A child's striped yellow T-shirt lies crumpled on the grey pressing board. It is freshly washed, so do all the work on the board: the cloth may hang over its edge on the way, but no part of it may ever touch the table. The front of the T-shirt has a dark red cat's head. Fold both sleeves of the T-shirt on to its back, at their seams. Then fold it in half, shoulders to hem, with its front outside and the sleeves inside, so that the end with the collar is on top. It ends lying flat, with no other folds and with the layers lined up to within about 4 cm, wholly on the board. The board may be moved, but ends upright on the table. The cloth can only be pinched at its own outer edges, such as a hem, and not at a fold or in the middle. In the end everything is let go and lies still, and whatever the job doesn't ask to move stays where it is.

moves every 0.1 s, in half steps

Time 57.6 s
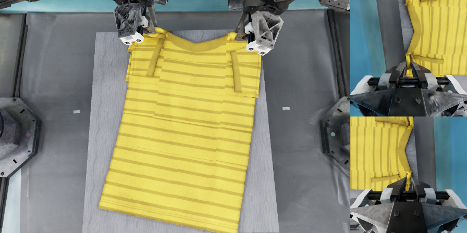C574 R533668349455589502507501600013 L485670355544590495492499400013

R486498519500496500490 L503486503499496496490
R490498512 L506484500
R492496506 L510484495
R494496505 L513486493
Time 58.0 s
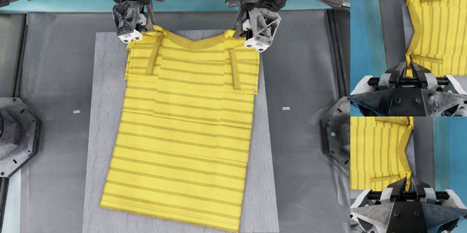C574 R532668351456590501506501600013 L484670356544590496493498400013

R494496505 L513486493
R494498505 L513486493
R495498503 L511488493
R495498503 L510490495
R497498501 L508492494
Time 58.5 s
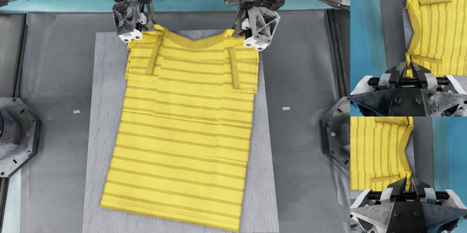C574 R531668351455589501506501600013 L484669355545589496494498400013

L508494496
L505498497
L503498499
hold
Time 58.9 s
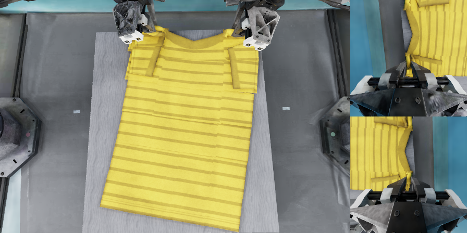C574 R531668351455589501506501600013 L485668354546589495493498400013

hold
L501496503
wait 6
R502498513500504500490 L500502515500502500490
R504496528500506500490 L499504529500504500490
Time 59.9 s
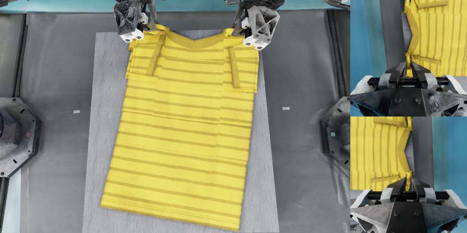C574 R531668352455589502506501600013 L486667355547588496492499400013

R505484531 L496494532
R505472523 L492488531
R499432497 L490452505
R497400476 L490422484
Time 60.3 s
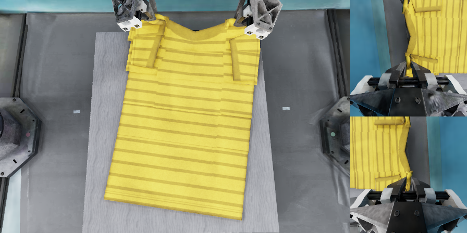C574 R532664356456590502509503600013 L485662358547588495491499400013

R495374455 L489396461501502503490
R491368436505498504490 L492382445
R489376421508498502490 L495386429506506500490
R490382413510500501490 L495396421508506500490
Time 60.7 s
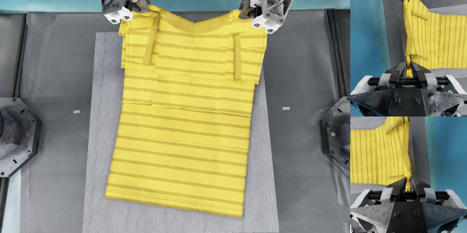C574 R531641346456590504511501599013 L484640349546589496491500400013

R489390407515500500490 L493404416513504500490
R489396400516500501490 L492410412515504498490
R490408392521500500490 L490420405517506499490
R492416386523500499490 L491430401519506500490
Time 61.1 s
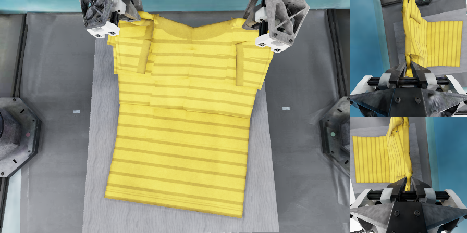C574 R529625329458590513513492599013 L482624332547588503489509401013

R490436396523500501490 L493452410519504500490
R493452410521500500490 L495468421519504500490
R493460422519500500490 L494480431518504502490
R495470448515500500490 L495496455511502504490
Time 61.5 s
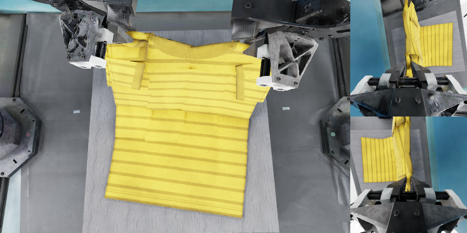C574 R527618312458588522513481597013 L481615317550586510486520403013

R494482446515500500490 L496510453511502504490
R490492438515502500490 L495520444513500504490
R488496419517500499490 L498522426516502503490
R489500440515500500490 L501520444514504502490
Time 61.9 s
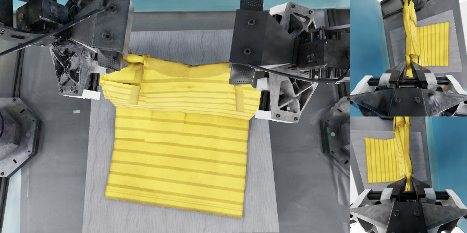C574 R526616301459586529514474596013 L480614306551585516486526405013

R486512445515500498490 L501534450513502504490
R483526447515502498490 L498546451516498503490
R484534432518500497490 L499554435518502503490
R490526446513498498490 L501542450514504502490
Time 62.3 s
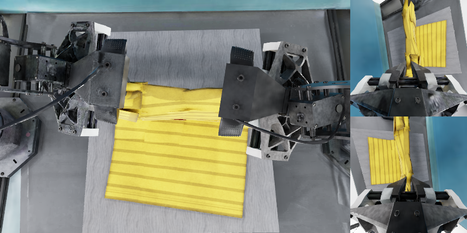C574 R523619291459584536514467593013 L479619296552583522486533407013

R491540455513498498490 L500552460516502503490
R491556462515500498490 L498568466516498503490
R492566453518500497490 L499578456518500503490
R493550462513498498490 L501562465513502504490
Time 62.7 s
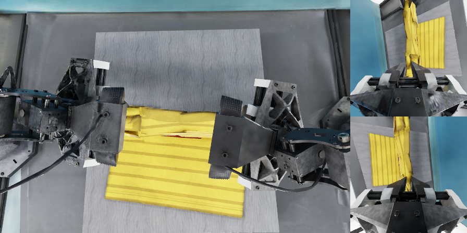C574 R522628283460582541514461591013 L478626288553581527487539409013

R495552463515498498490 L500566466516502503490
R495560463517500499490 L500578466520500504490
R493568454520498496490 L497590455524502505490
R497548463515496498490 L500574466519504506490
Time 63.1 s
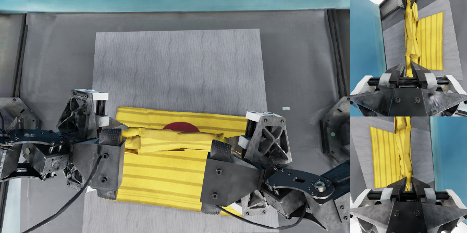C574 R520637276462580547513455588013 L477635281554578533489545412013

R496548465515498498490 L500570466519504506490
R494552458517500499490 L497576461522502505490
R495562448520498498490 L495586450524502505490
R498544460516498501490 L495568463520502504490
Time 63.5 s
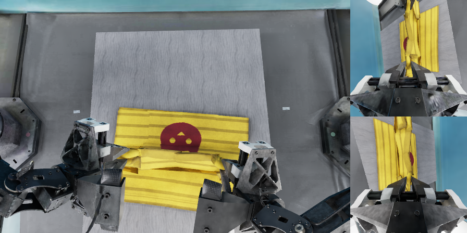C574 R519646269463577553512448585013 L476644274554575538489551415012

R498538460516498501490 L492564464520502504490
R495540455516500501490 L492566460522500505490
R496542446516498501490 L490570453524502505490
R496530453514498502490 L489562461522504505490
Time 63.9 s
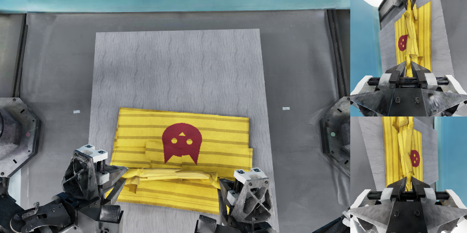C574 R519655261464573558511441580012 L474651266555571544489558419012

R497520463511498504490 L491558470518502503490
R496516472509500505490 L488558477515500505490
R498514474507500504490 L489554482513500506490
R498510479507500504490 L488548486513500506490
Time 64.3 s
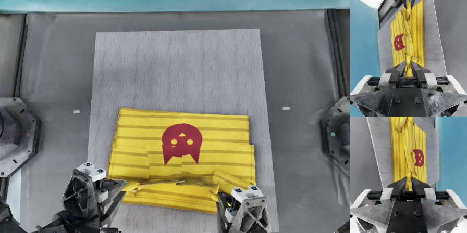C574 R518660256465571561511438578012 L473656261555569546489561421012

R499506483507498504490 L490542491513500504490
R498504485507498504490 L492538493513500504490
R498502485505498506490 L492540493511500505490
R500502485505500506490 L492540493511500505490
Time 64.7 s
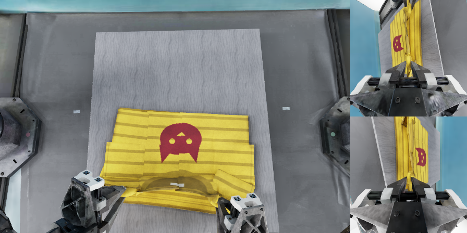C574 R518662253465570563510436576012 L473657258557567548489563423012

R500502485505500506490 L491542495510498507490
R499498489505498506490 L492542500508498507490
R498494493503498505490 L492540504508498507490
R497490495 L493538508506496506490
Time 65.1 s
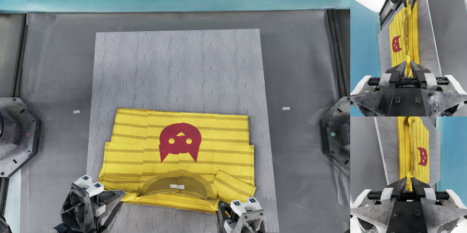C574 R518663252465569563510436576012 L473658256557566548489564424012

R497490495 L493536508506496508490
R499490497 L493536508508498509490
R499490497 L493536510508496509490
R501490498 L493534508508498507490
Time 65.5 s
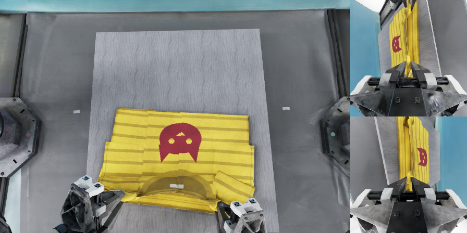C574 R518663252464568563511435576012 L473658256557566548489564424012

R501492498 L493536510508496509490
R500496500 L493534510506498508490
L493534510506498508490
L493534510506496508490
L493534510508498507490
L493534510508496507490
L493534510508496509490
R501498498 L493530502508498509490
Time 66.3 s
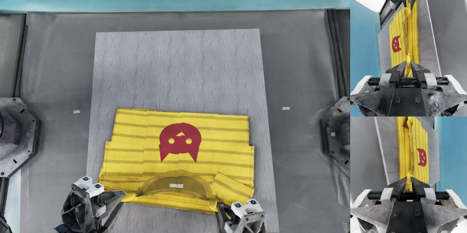C574 R518663251463568564511435575012 L473659256557566548489564424012

R502498494 L491528495506498508490
R499498496 L492526491506498506490
R500498494 L493522489506498506490
R500498494 L492522491506500506490
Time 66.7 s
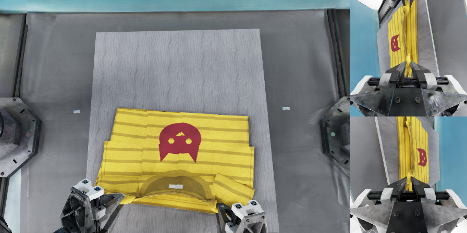C574 R518662251463568564511435575012 L472660255555568549489564424012

R499500496 L494524492507500504490
R500500494 L500524494508500502490
R500502494 L502524494508500500490
R501502496 L501520496508500500490
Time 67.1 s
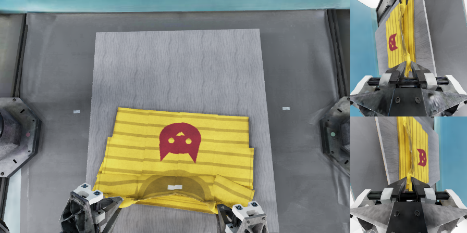C574 R518662250463568563511435575012 L471661253554568549489564424012

R499504496 L503514499508500500490
R500504500 L504514501508502500490
R501504498 L502514501508502500490
R501504498 L502514501508502500490
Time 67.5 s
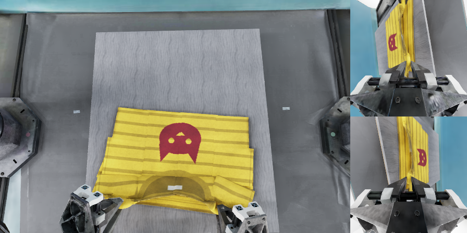C574 R518662250463568563511436576012 L471662253554568549489564424012

L501514503508502502490
R499504497 L501510503
R499504502 L501506503
R499504502 L499504504
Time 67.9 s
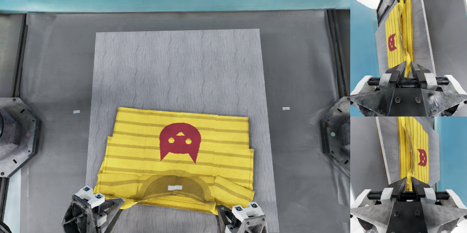C574 R518662250463568563511435576012 L471663253554567551488566426012

hold
hold
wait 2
R500502500500500500539 L499502502500500500540
R499500502500500500539 L499502502500500500540
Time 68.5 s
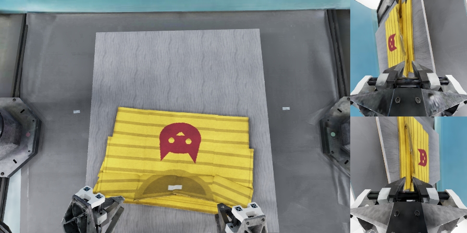C574 R518662250463568563511435576030 L471663253554567551488566426030

R500500500500500500530 L500500500500500500531
R499500502502500501510 L500500500500500500511
hold
hold
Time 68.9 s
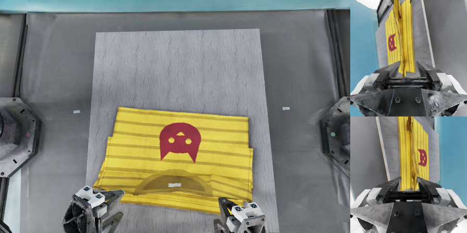C574 R518662250463568564511435575050 L471663253554567551488566426051

hold
hold
R514470509487498502500 L488470505485498500500
R529442515472494502500 L477442512473494500500
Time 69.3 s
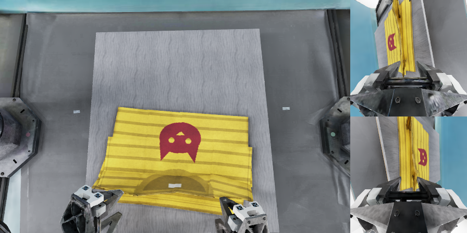C574 R520661250462570561510438577050 L470662253553569549487563424051

R546424527463492505500 L466426521461492498500
R558424537458492506500 L459428531458490500500
R562442544461494505500 L453440536460490500500
R562452544463494503500 L449450534463492499500
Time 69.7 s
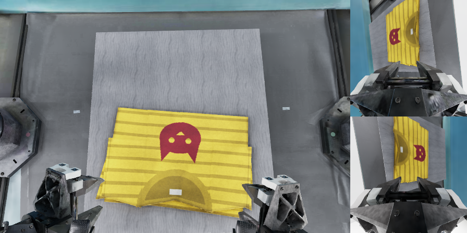C574 R529649255457580542508457590050 L462651258551579534491545411051

R550468534472496502500 L463464526471494499500
R550470534474496502500 L463466524473494500500
R554466536472494504500 L460464527470494501500
R548468534474494502500 L465464525473494500500
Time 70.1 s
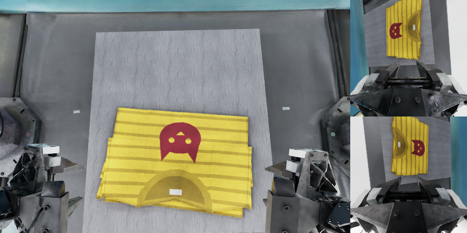C574 R539643261455585527506473596050 L455644262550584522494529405051

R549458532472494504500 L463454526471494499500
R554448534468492502500 L458442527465492499500
R551428531463492503500 L461422525460492500500
R544416526461492505500 L466410521460492502500
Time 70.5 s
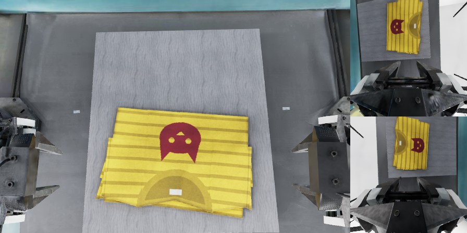C574 R548632267452587508501492600050 L447634267548587507498510400051

R525444514474496502500 L484432510473494500500
R506470502487498502500 L497462501486496498500
R498492493 L504484495494500498500
R496496492 L506490494
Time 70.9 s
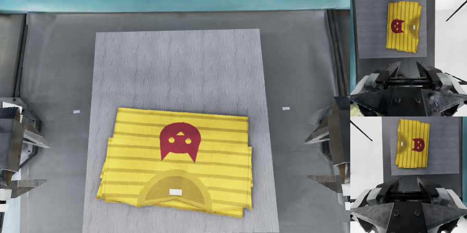C574 R551628269451587501501500600050 L445629268548588502500502400051

R495496494 L506490494
R494496494 L506488495
R495498496 L506492495
R495500496 L504496499
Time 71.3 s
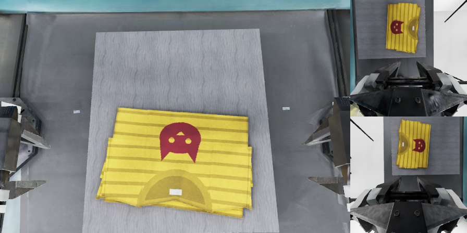C574 R551627268451587499500501600050 L446628267549587501499501400051

R496502499 L504498499
hold
hold
hold
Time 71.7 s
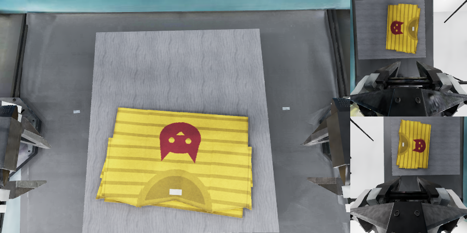C574 R550627268451587499500501600050 L446628267549587500500501400051

hold
hold
hold
hold
